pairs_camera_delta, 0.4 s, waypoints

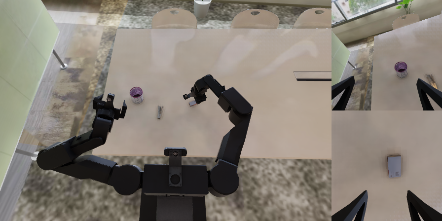R 210 -75 1271, -1 42 91, -33 -86 39, 58. L -250 -52 892, 5 -67 74, 94 27 19, 100. Camera 1173, -2 -48 -88

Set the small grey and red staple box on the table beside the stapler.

R: position x=-12 y=+13 z=+26 rotation rx=-3.7 ry=-0.4 rz=-4.2 | L: grip=-1
